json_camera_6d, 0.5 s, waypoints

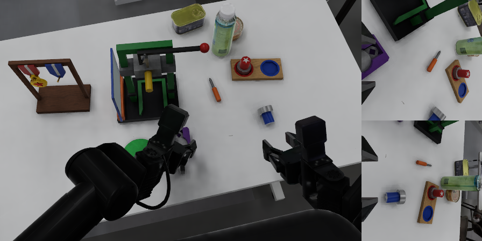R 227 51 829, -25 -41 88, 94 -30 13, 52. L 0 48 880, 35 -26 90, 87 45 -20, 53. Camera 900, 0 -39 -92
{"right": {"position": [0.227, 0.051, 0.829], "rotation": [-0.214, -0.862, -0.459, 0.945, -0.302, 0.126], "gripper": 0.052}, "left": {"position": [0.000, 0.048, 0.880], "rotation": [0.352, -0.854, -0.383, 0.870, 0.449, -0.203], "gripper": 0.053}}

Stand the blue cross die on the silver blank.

{"right": {"position": [0.226, 0.051, 0.829], "rotation": [-0.215, -0.862, -0.459, 0.945, -0.302, 0.126], "gripper": 0.052}, "left": {"position": [-0.002, 0.037, 0.860], "rotation": [0.357, -0.852, -0.384, 0.869, 0.453, -0.198], "gripper": 0.054}}
